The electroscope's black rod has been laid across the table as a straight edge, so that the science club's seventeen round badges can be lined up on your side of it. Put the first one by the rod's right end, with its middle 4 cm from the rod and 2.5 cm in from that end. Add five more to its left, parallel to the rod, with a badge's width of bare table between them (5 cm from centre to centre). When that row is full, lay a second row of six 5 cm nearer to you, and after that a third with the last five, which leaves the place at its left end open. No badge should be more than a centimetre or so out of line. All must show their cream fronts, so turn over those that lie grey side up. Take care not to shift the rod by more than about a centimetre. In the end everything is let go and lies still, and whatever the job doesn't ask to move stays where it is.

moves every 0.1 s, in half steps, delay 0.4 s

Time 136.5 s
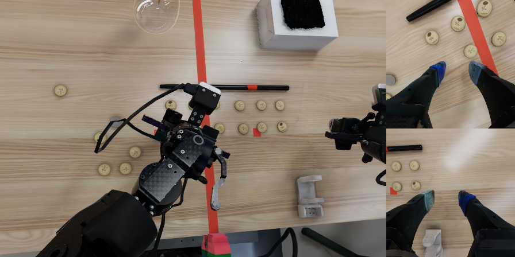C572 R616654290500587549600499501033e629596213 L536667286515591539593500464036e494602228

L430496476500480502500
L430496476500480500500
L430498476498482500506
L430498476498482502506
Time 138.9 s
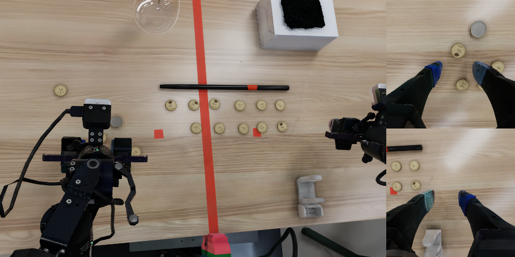C572 R616654290500587549600499501033e629596213 L496669276498592540600501502045e480595212

L506498504
L506498504
L504500504
L504500504
L506498504
L504498502
L504500502
hold
hold
L504500502
L504500502
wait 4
L500508506
L501518512
L501522514
L505522514
L503516510500500500496
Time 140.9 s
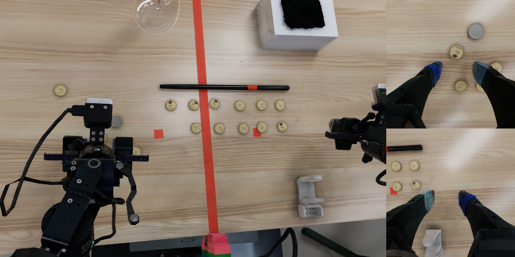C572 R616654290500587549600499500033e629596213 L497669277499592540600501502045e481596212

L503510508
L502508502500500500468
L500506496498500502470
L498506494498500502482
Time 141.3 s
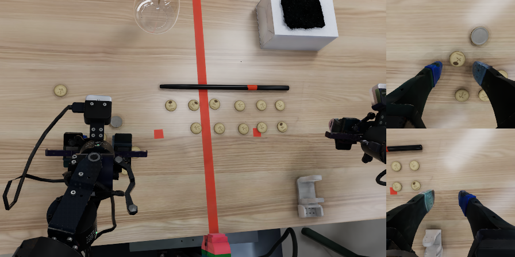C572 R616654290500587549600499500033e629596213 L497673279499592540600501502045e483598214

L501506492498500502489
L501484492498500502489
L501462492496500500489
L496468494
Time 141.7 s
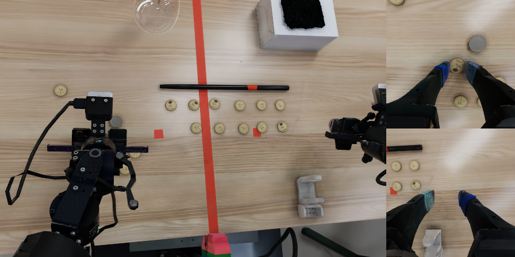C572 R616654290500587549600499500033e629596213 L497673282499591542600500502024e484598215

L486488495
L489502491
L493504491
L493502493
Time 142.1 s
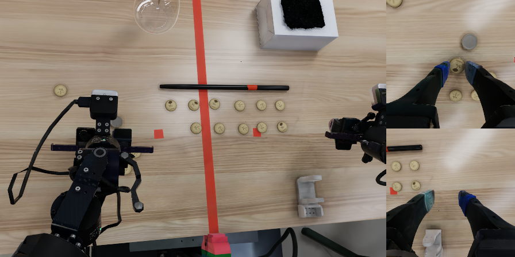C572 R616654290500587549600499500033e629596213 L499670281500591541600499501024e483597215

L495502494
L495502494
L495502494
L495502494
L495502494
L494502496
L496500498
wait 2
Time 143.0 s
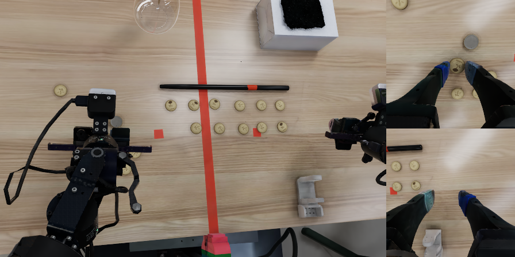C572 R616654290500587549600499500033e629596213 L498669281499591541600500501024e482597215

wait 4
L510496501500502500490
L522494504500504500490
L540494507502508500490
L554494508502512500490
L571494512502514498490
L575494516502514498490
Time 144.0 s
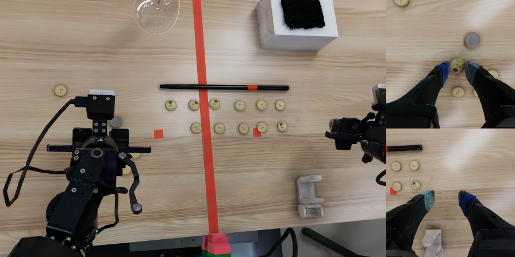C572 R616654290500587549600499500033e629596213 L498669280499592540600501502024e482597215

L579494516502514498490
L579494518502514496490
L579496518502516496490
L577496518502516498490
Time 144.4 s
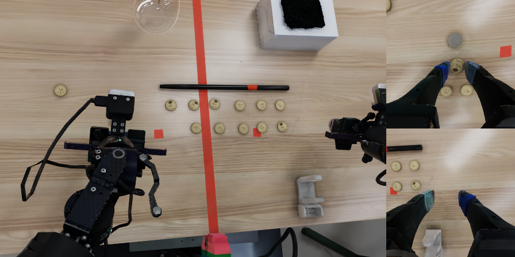C572 R616654290500587549600499500033e629596213 L506668281500592540600502496024e484598216

L569504516500512498490
L567506519502512498490
L555512518502510500490
L551512518502510498490
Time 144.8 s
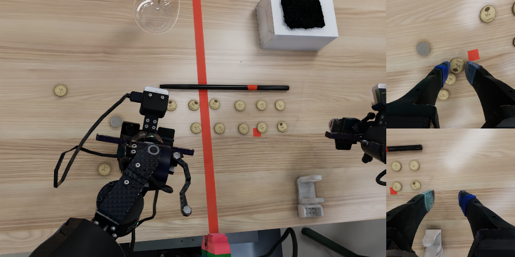C572 R616654290500587549600499500033e629596213 L519668283504592540599501487024e489601220

L539514519502506498490
L531514519
L521512516
L515508513
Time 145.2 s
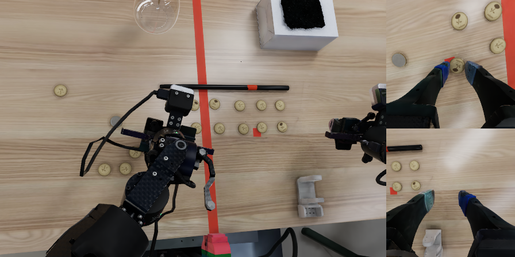C572 R616654290500587549600499500033e629596213 L529670285506592539598501481024e495603224

L511502511
L509500507
L508500503
L508500503
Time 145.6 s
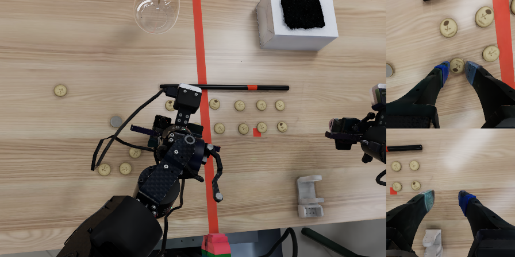C572 R616654290500587549600499500033e629596213 L532673287507592539598501480024e499604227

L508500503500504500514
L508500503500504500510
L506490500502504500507
L506482500
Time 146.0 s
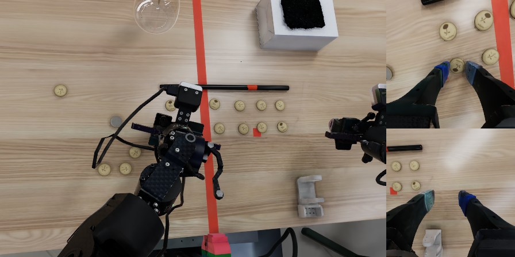C572 R616654290500587549600499500033e629596213 L533674288507592539598501480024e500604227

L494476500502502498500
L476478498504498500500
L458484493506494502505e474498470
L449488490506494500505e471498464
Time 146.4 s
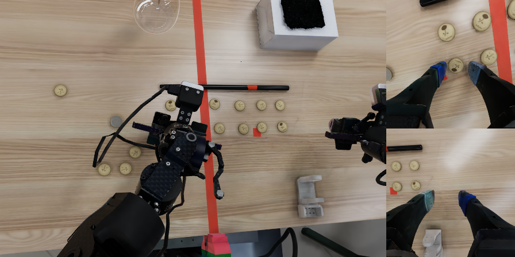C572 R616654290500587549600499500033e629596213 L534672288508591540598500479033e499604227

L439492485506492500507
L433492483508492501500
L431492482510492499506
L433494485508492499500
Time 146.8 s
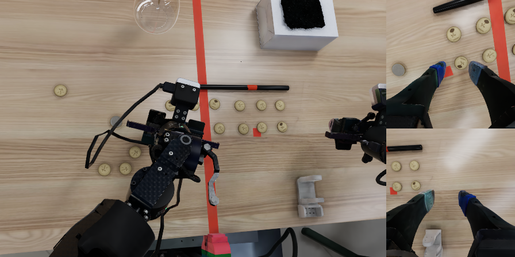C572 R616654290500587549600499500033e629596213 L529668288508590543598501481036e495603224

L455500486504496500500
L465502491504496500500
L470502496504496500500
L468502497504496500500
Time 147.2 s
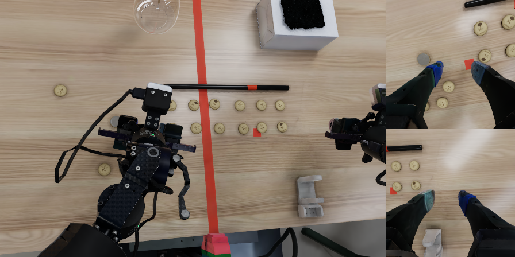C572 R616654290500587549600499500033e629596213 L517666286506587549599500487043e489601217

L474504498504498500500
L476506500
L478508500502498500500
L486504501
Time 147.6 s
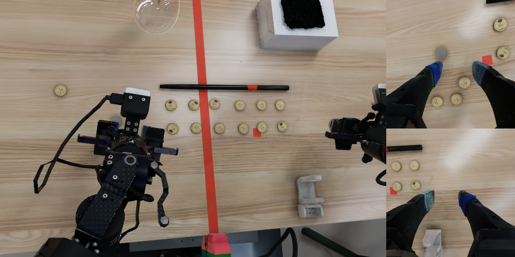C572 R616654290500587549600499500033e629596213 L510666285504586552600501490044e485599214

L490506501
L494510504502500500500
L492508505
L499508508
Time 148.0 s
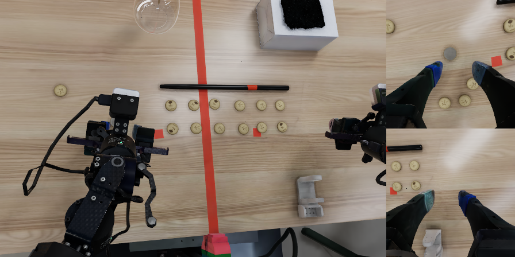C572 R616654290500587549600499500033e629596213 L506666285504584553600501492044e484599213

L503508510
L507506509
L509500509
L509498507
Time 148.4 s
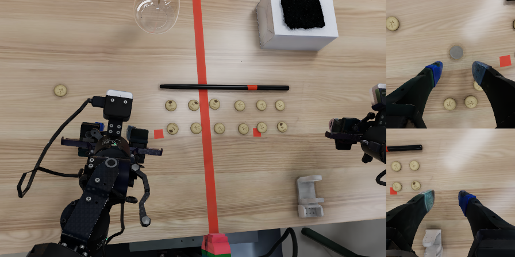C572 R616654290500587549600499500033e629596213 L503668285502584553600502493044e484599213

L507498507
L508500505
L508500505
L508500505
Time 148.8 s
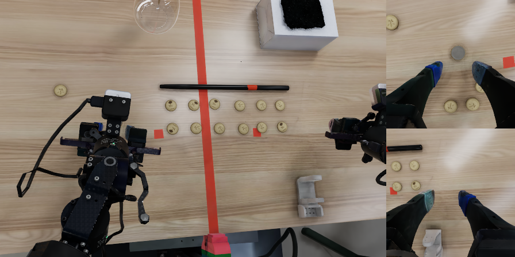C572 R616654290500587549600499500033e629596213 L503669285502585553600502493044e485599213

L508498505
L508498505
L508498505
L508500505
L508500505
L506498504
L506498504
L506500504
L504500504
L506498504
L504498502
L504498504
L504500502
L504500502
L504498502
L504498502
L503508508
L505518514
L507522517
L511522517
L509516515
L509510513
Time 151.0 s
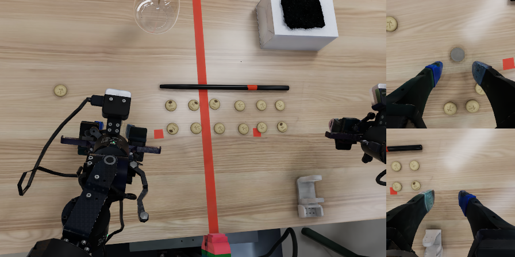C572 R616654290500587549600499500033e629596213 L503670286502584554600502493044e486600214

L508506505500502498468
L506506498498502500468
L504504498498500500480
L504504496498500500490
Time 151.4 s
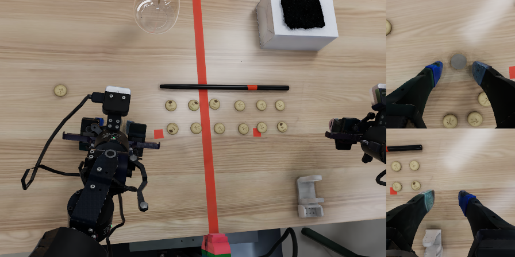C572 R616654290500587549600499500033e629596213 L503673289502584555600501493044e488601217

L504484494498500500490
L504464496498500500490
L502470500
L492488499
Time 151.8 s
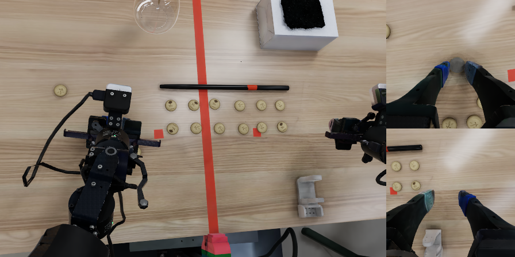C572 R616654290500587549600499500033e629596213 L504673290503583555600501493024e488601217

L494500496
L498502498
L498500498
hold
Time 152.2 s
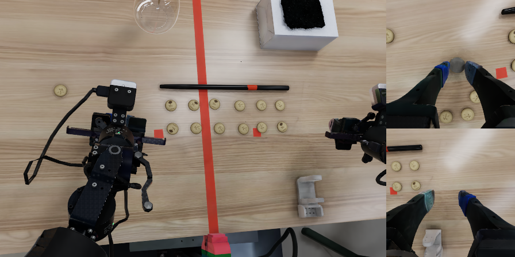C572 R616654290500587549600499500033e629596213 L505669290504584555600500492024e487600216

R488496499496500506500 L502494496504500496490
R476494496493500509500 L505486492511500491490
R458484497489498517505 L507476487519502485490
R444480495486498521505 L512472479524502482490
R434474497484496525500 L512468471526502480490
R428474494482496529500 L515468467528502478490
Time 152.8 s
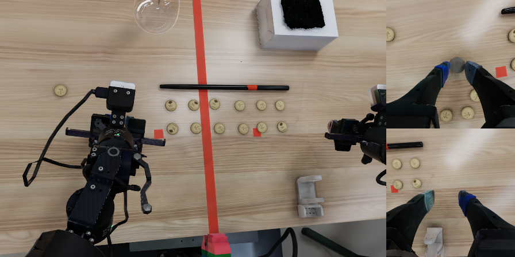C572 R615654289499589546600501500033e629596214 L506668289505582557600499493024e486600215

R428474494482496529500 L515468467528502476490
R426476494482496527500 L515468467526500476490
R426476492482496527500 L515466469526500476490
R426476492482496529500 L516466471528502476490
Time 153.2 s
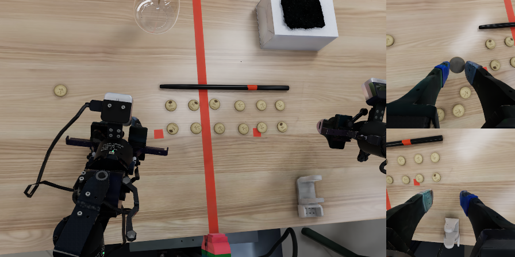C572 R605650287485592536599516500037e628597217 L509660288517568571599487490024e484598207

R428476492480496528500 L514466471528502476490
R428476492480496528500 L514466473528500476490
R428476492480496526500 L514468473528500476490
R429478490480496526500e489498531 L516468473528500476490
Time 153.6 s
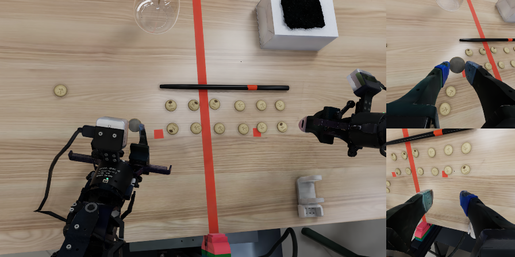C572 R591646285467592523594534499037e625599222 L513652283528547584595472484024e483596199

R429478490480496528500e491496531 L518466475528500476490
R435478491480496526500 L520466476528502476490
R436478493480498524505 L522466476530502474490
R427476488478496528505 L522466476530502474490
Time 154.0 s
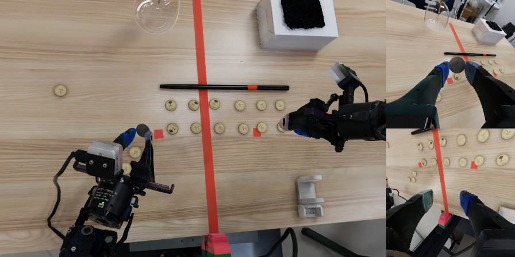C572 R576641283449585508585552495037e620601227 L515643279535522591589461476024e484595195

R429476488478496528500 L526466478528502474490
R431476490480496526500 L526464482528500474490
R429476488480496526500 L525464486528500476490
R429476488478496528500 L525466490526502478490
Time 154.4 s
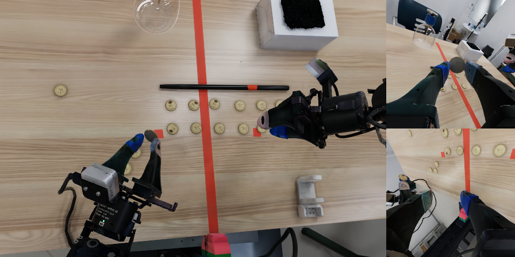C572 R563636281434575496575566489040e617601232 L518634275537495593581453465024e487597193

R429476486478496528500 L523474494522502482490
R433478487480496524500 L520480498517502485490
R455484490487496515500 L514488499511502491490e503508518
R462488493489496513500 L510492501506502495490e497504516
